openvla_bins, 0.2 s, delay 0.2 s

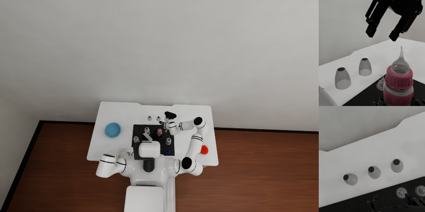R 37 158 1418, -19 2 98, 93 32 17, 55. L 1 260 1489, 64 -38 66, 71 63 -33, 47. Camera 1480, 1 -47 -88

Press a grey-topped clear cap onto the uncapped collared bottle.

125 127 158 152 125 81 233 128 128 128 128 128 128 14
